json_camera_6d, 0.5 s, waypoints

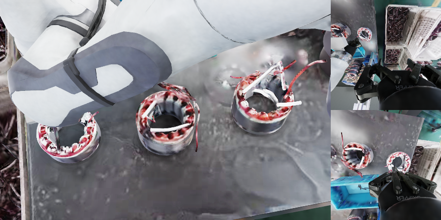R -167 -6 810, 3 46 88, -96 27 -11, 3. L -410 -10 537, -9 0 100, -97 22 -9, 88. Camera 856, -3 -45 -89
{"right": {"position": [-0.167, -0.006, 0.810], "rotation": [0.288, 0.844, -0.452, -0.957, 0.267, -0.112], "gripper": 0.003}, "left": {"position": [-0.410, -0.010, 0.537], "rotation": [0.219, 0.975, 0.024, -0.972, 0.220, -0.088], "gripper": 0.088}}

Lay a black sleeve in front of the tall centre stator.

{"right": {"position": [-0.202, 0.064, 0.775], "rotation": [0.227, 0.865, -0.447, -0.974, 0.215, -0.077], "gripper": 0.000}, "left": {"position": [-0.410, -0.010, 0.537], "rotation": [0.219, 0.976, 0.024, -0.972, 0.220, -0.088], "gripper": 0.088}}
